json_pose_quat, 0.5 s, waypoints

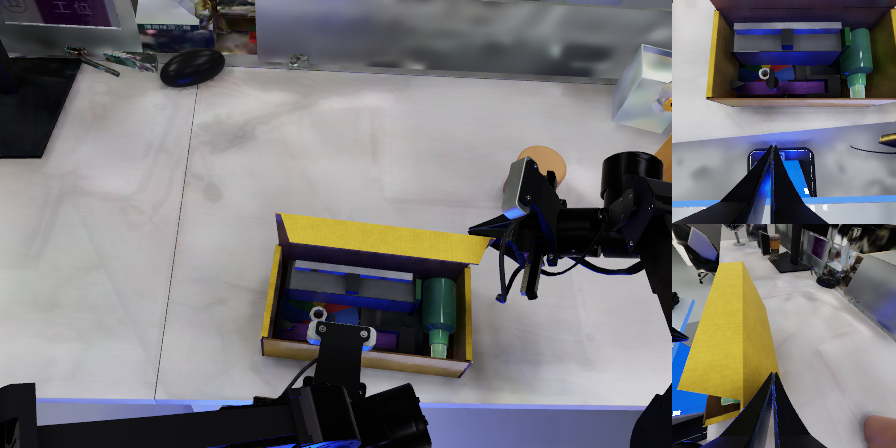R 407 -208 177, 22 82 -52, 96 -26 0, 0. L 214 -40 93, 53 -2 -85, -4 -100 0, 0. Camera -4 -1 857, 51 -3 -86, 6 -100 7
{"right": {"position": [0.407, -0.208, 0.177], "rotation": [0.299, -0.693, -0.528, -0.388], "gripper": 0.000}, "left": {"position": [0.214, -0.040, 0.093], "rotation": [0.005, 0.961, -0.022, 0.275], "gripper": 0.000}}

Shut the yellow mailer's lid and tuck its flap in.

{"right": {"position": [0.339, -0.203, 0.154], "rotation": [0.254, -0.705, -0.585, -0.310]}, "left": {"rotation": [0.006, 0.961, -0.021, 0.275]}}
